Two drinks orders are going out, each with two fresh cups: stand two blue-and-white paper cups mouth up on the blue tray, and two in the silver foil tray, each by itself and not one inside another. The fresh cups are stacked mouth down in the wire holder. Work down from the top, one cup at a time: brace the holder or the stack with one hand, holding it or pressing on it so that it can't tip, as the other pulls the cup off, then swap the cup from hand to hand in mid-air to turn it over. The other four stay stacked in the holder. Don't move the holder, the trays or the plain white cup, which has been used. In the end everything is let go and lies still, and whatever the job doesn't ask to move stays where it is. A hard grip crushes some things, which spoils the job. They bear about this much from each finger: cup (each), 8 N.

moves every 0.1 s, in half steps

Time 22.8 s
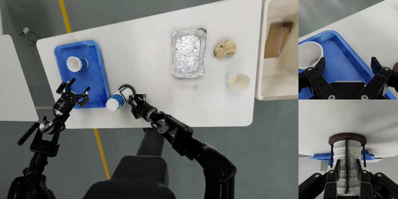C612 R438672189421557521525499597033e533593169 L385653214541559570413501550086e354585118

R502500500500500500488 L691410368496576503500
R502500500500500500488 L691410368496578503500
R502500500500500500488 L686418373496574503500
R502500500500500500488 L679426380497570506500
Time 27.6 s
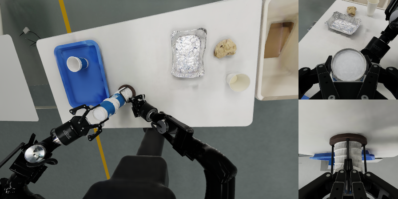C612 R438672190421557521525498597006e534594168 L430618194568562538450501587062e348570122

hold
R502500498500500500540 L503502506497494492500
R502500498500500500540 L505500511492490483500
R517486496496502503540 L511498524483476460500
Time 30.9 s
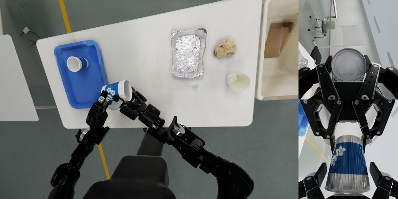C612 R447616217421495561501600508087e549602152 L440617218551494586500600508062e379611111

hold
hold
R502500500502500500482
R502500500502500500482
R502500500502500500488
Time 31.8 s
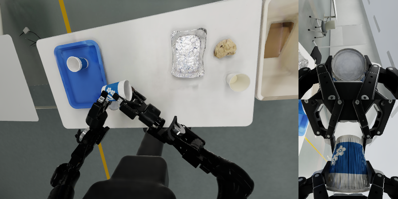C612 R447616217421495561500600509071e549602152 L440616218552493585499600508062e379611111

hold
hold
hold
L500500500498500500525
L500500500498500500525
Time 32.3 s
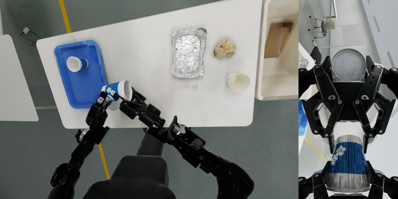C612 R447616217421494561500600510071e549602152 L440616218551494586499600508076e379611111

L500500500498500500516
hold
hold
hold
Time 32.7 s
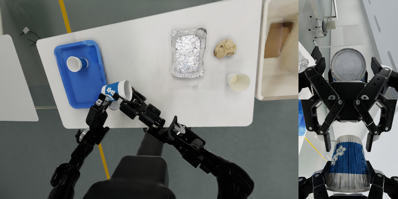C612 R447616217421495561500600509071e549602152 L440616218551494586499600508086e379611111

hold
R510500501 L493502493
R520498502 L486502486
R548506516501500488500 L464510465503500506500
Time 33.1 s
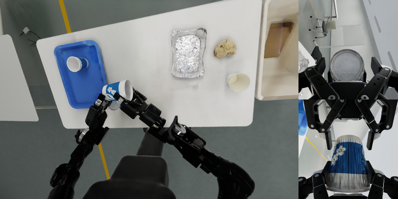C612 R447616217421495561501600509071e550601152 L439616218551494586499600507086e378611111

R575512529505500478500 L446516447507500513500
R606532557510500449500 L427536419517500540500
R627548580517498423500 L413556399529502564500
R647562602522498398500 L408580378539504595500
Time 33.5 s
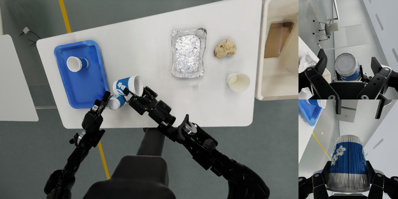C612 R458620222421507561518598512071e558595155 L431620211551496586487598512086e373606104

R661574616527498378500 L403598366545504616500
R672582625528498368500 L420626362539508632500
R681586634530498365500 L440646358534512641500
R689586641530500367500 L472668362521514646500
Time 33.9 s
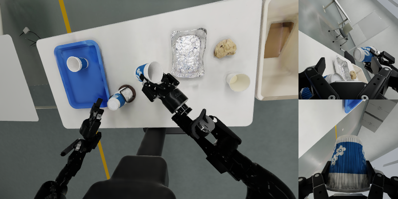C612 R474630234430538561560577522071e565584162 L420633197550509586443578525086e368598095

R696586646530500369500 L492686368511514648500
R692586646529500373500 L505692378503512645500
R687586641529500377500 L512692385499510643500
R659596622525500392500 L514664403499508623500
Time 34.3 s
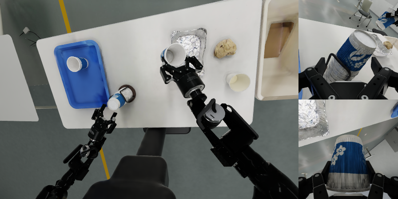C612 R492640247451558565586542528071e564576169 L419651186543531585414543528086e368596091

R627606600521500406500 L514638419501506607500
R590620571516500429500 L511598441503506579500
R559630547512498447500 L509560459504504553500
R535628530510498465500 L509534473502504532500
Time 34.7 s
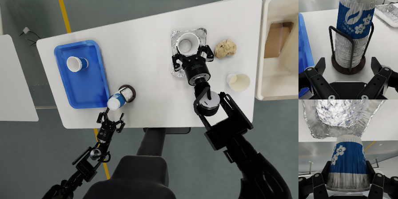C612 R505654257473567569595509529071e556578173 L420665178530545584405509530086e374599088

R518624518507496479500 L508522481502504520500
R509612509504498486500 L508514485501504512500
R503596504503496490500 L507510489499504508500
R500574500503498494500 L507508491
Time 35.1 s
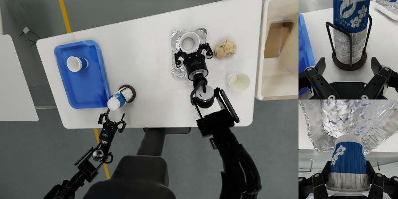C612 R507668260478567571596500529071e544586173 L421667176527547584405501530086e375600087

R496554500 L505504495
R496536498 L502502496
R494522497
R494514497
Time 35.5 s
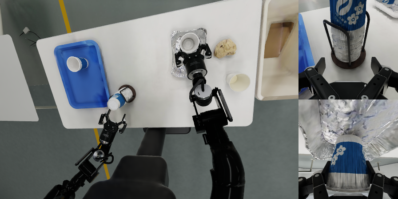C612 R508673260479567571596499529071e538589173 L421668175527548584405499531086e376600087

R494508499
R494504499
R494502499
R496500500 L498498504
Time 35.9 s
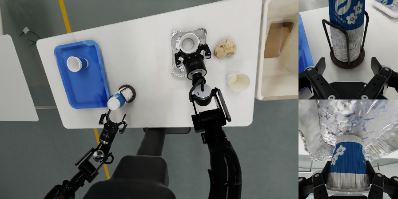C612 R507674260479567571595499530071e537590172 L422668175528548583405500532086e376600087

L498498504
L498496504
L498496504
L500498504
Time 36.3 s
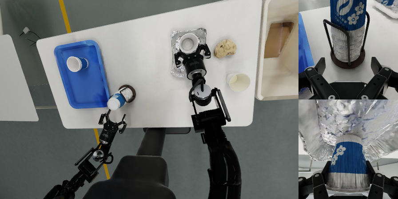C612 R507674260478567571595499530071e536590172 L421668175528548583405501531086e375600087

hold
hold
hold
R504500502
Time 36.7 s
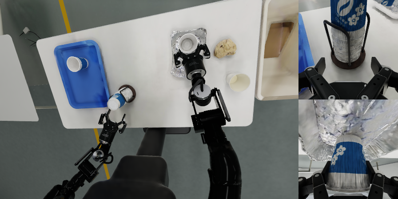C612 R506674259478567571595499531071e537590172 L421668176528547583405501531086e375600087

R504500502
hold
hold
hold
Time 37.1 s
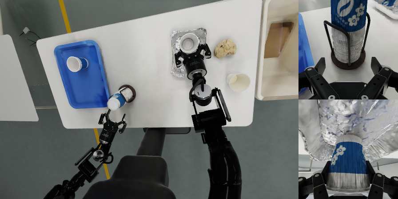C612 R507674260479567571595498530071e537590172 L421668176528547584405501531086e376600087

hold
R494500499
R496500500
R496500500
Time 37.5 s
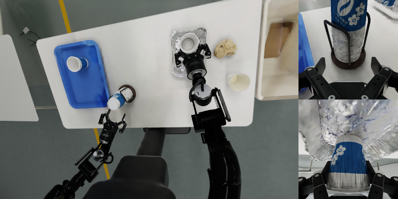C612 R507674260479567571595498530071e536590172 L421668176528547584405501531086e376600087

hold
hold
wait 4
R500498500500500500516 L503508512500500500494
R500498500500500500516 L507514525500500500494
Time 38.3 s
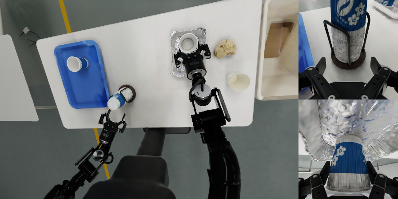C612 R507674259478567571595499530079e537590172 L421668176528548584405500531082e376600088

R505488491500500500511 L512522536500500500488
R510478481 L515524542500500500488
R513456455500498500500 L512520534500498500488
R512438431500496500500 L509516525500498500488
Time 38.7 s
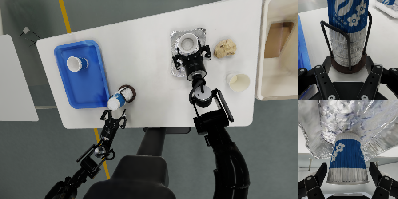C612 R507672258478566571595499531086e541588172 L423670180528547584405500532068e377603090

R481430403500484500500 L504510515500498498488
R452424381500474500500 L503508510500498498488
R407426366502460500500 L501504506498498498488
R374428354502448502500 L502502504498498498488
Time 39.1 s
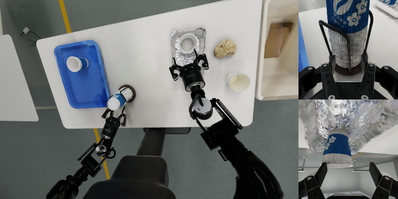C612 R501664247471566569592499540086e555582171 L423671181528547584405499532049e378604091

R349432349504440502500 L500500502498498498488
R333432345504434502500 L500502500500500500488
R321432346504432502500 L500500500500500500488
R317432343504430502500 L500500498500500500488
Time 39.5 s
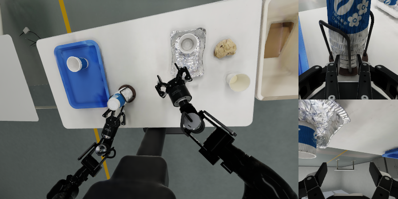C612 R483656230454565560579500561086e558579172 L423671182527547584405500531032e378605092

R313434343504428502500 L500500498500500500488
R309434342503428504500 L500500498500500500488
R308434340503426504500 L500500498500500500488
R308436340503426504500 L500498500500500500488
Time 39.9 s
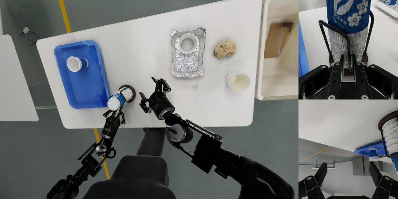C612 R462649214438563546560500580086e554577175 L423671182527547584405500531015e378605092

R309440344503426504500 L500498500500500500490
R313444349504428502500 L498498500500500500493
R330464373504440502500e396510526 L498498500500500500495
R347482399504450502500e395516518 L498500500500500500495
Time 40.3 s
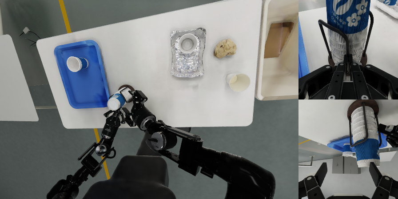C612 R441642198427562529537500593086e544577179 L424671182528547584405500531006e378604091

R371508434502466500500 L498500500500500500495
R389524465502478500500 L498500500500500500495
R412530481502486500500 L498500500500500500504
R430530492500492500500
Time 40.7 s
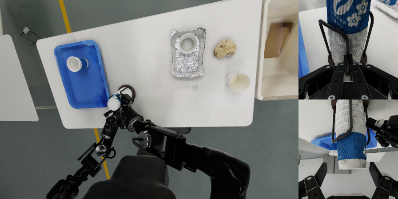C612 R429644193424562522527499596086e534579180 L423671181528547584405500531005e378604091

R452524496
R468518496
R480512498
R488508497
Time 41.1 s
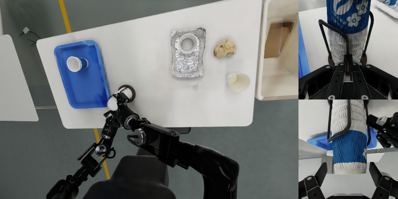C612 R425646193424562521525499597086e529581179 L423671181528547584405500531005e378604091

R492506497
R494506497
R496504498
R498504498
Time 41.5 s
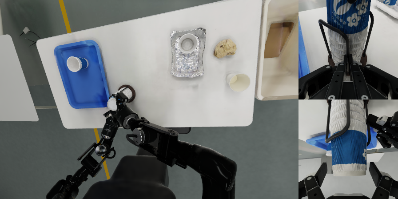C612 R424646193424562520525499597086e528581179 L423671181528547584405500531005e378604091

hold
hold
hold
hold
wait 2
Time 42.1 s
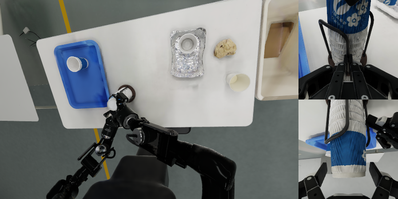C612 R424647192424562520525499597086e528581179 L423671181528547584405500531005e378604091

R500498500502500500474
R496496500502500500474
R498496500502500500483
R498496502
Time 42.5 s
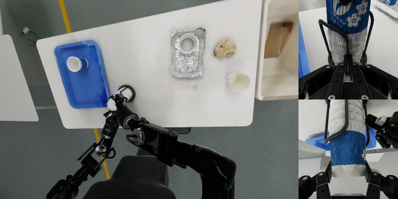C612 R423647192424561520525499597062e528581179 L423671181528547584405500531005e378604091

R498482500
R500470502
R500438502
R501408506
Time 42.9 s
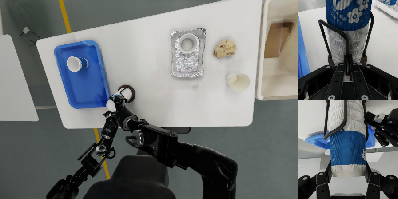C612 R423644192424561520524499597062e529580180 L423671181528547584405500531005e378604091

R499384506
R500370504
R500380504
R500396502
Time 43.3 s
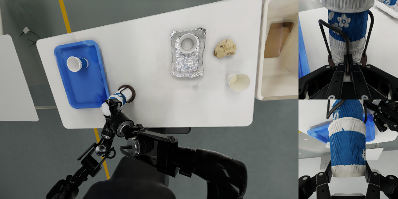C612 R423631192424561520525499597062e531575182 L423671181528547584405500531005e378604091

R500424502
R500448502e505466513
R500466502e501474510
R500478502
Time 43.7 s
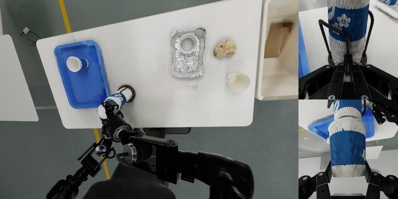C612 R423624192424561520525499597062e532571184 L423671181528547584405500531005e378604091

R500486502
R500490502
R500494502
hold
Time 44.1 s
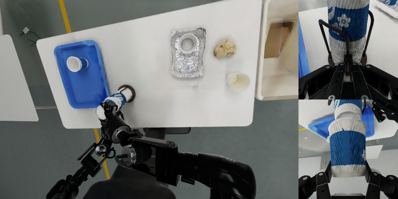C612 R423623192423561520525499597062e532570184 L423671181528547584405500531005e378604091

hold
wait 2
R500504500
hold
hold
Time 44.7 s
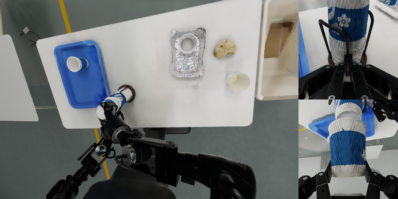C612 R423623192424561520525499597062e532569184 L423671181528547584405500531005e378604091

hold
hold
hold
hold
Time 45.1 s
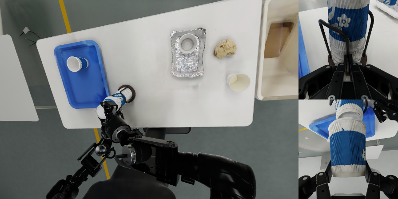C612 R423623193424561521525498597062e532570184 L423671181528547584405500531005e378604091

hold
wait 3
R503498504493506507500 L500500500500500500540
R507498511486510516500 L500500498500500500540
R515494524472524535500 L495488489500500496540
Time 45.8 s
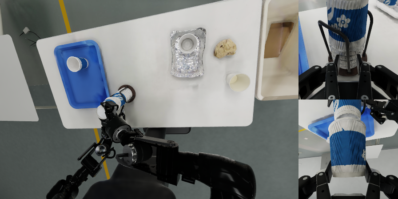C612 R424623192423560520526502597062e533571183 L423671181528547584405500531041e378604091

R522490539457536553500 L492476481499500492540
R530486552443548570500 L483434476495498471539
R537486563434556583500 L477396475494496451525
R542484571429562590500 L472352485489492422510
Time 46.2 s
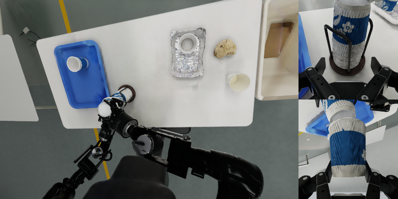C612 R426623196413545522537529588062e540580178 L421666179531546583405510530086e374600089

R547484576426566594500 L468316494486490400500
R553486583424570596500 L478300517484488379500
R556488585422572597500 L487294539484488367500
R560490588422572597500 L509308574483486355500
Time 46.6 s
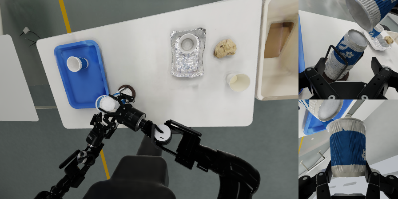C612 R429621202408523532539563567062e545590169 L418650179542538582413544525086e366590088

R562490586422572599500 L528324604482484345500
R562492586422572597500 L543342630483484339500
R564494584424570594500 L554352652483482335500
R558498571434562579500 L560372654485484353500
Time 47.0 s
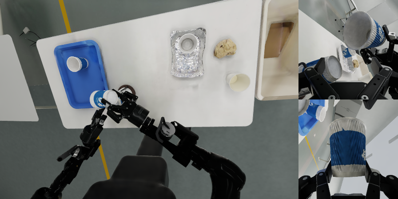C612 R434619211416500554520593530062e543602156 L422633192553515584455588513086e365593093

R551502560446552566500 L561392648489488376500
R541504545462538546500e471526458 L559418632493492410500
R530506532474526531500e482512480 L558438618497496437500
R522504521484518518500 L551456595499498460500
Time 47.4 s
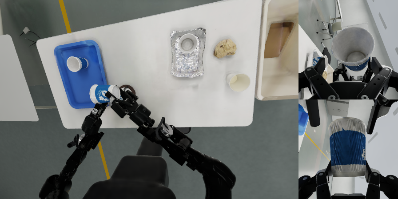C612 R439619217426494567503599512062e539606149 L429624207551498586490599508087e371604101

R514504514491510511500 L543472576499500476500
R509504507493506505500 L534482552500502486500
R505504505496504503500 L524488533499502490500
R504502502 L516492520499502494500
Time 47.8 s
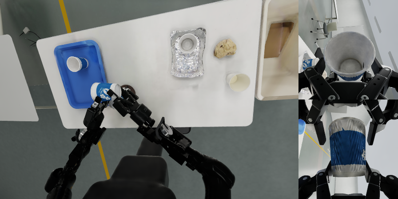C612 R440619218429494570500600509062e538606149 L432621214551494586498600508087e375608107

L511496511
L507498507
L505498505
L504500502
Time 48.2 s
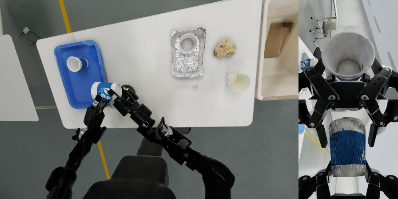C612 R440620218429494571499600508062e538606149 L433621215551494586499600508087e375608108

hold
hold
hold
hold
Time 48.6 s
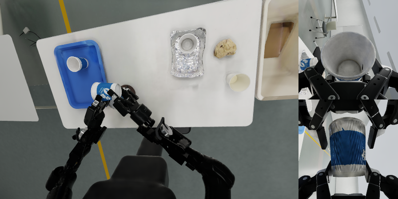C612 R440620218429494570500600508062e538606149 L433621216551494586499600508087e375609109

hold
hold
hold
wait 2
L498500500500500500482
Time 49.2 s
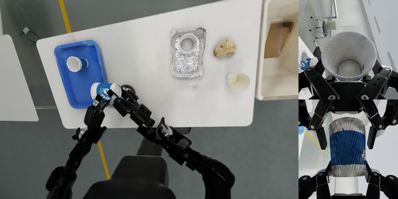C612 R440619218429494570500600509062e538606149 L433621215551494586499600508084e375608108

L500498500502500500482
L500498500502500500488
hold
hold
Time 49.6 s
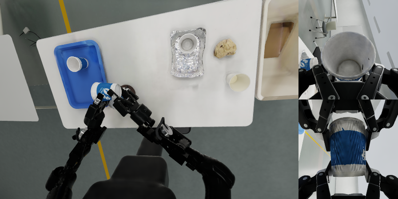C612 R440620218429494570500600508062e538606149 L433621215551493586500600508071e375608108

hold
hold
hold
hold
hold
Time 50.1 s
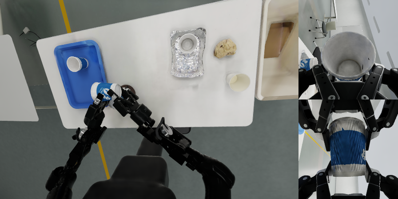C612 R440619218429494570500600508062e538606149 L433621215551493586499600508071e375608108

R500500500500500500525
R500500500500500500525
R500500500500500500516
hold
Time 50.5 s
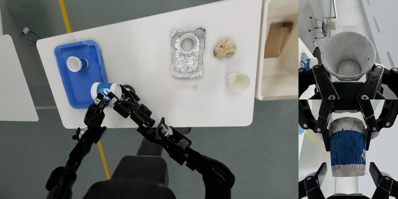C612 R440619218429494570500600508086e539606149 L433621215551493586499600508071e375608108

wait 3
R511502495 L488500499
R521502490 L476500497
R537512476507496493500 L440508495500504516500
R551522462514490486500 L406516491502506532500
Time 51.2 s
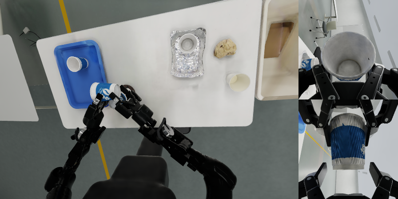C612 R442620217429494570500600509086e541606149 L431621215552494585497600509071e373607108

R543552445533476462500 L366536488506512565500
R534578434549462441500 L337552485509518594500
R517606422566450421500 L315566482512524620500
R508626418578440407500 L301572482516528639500
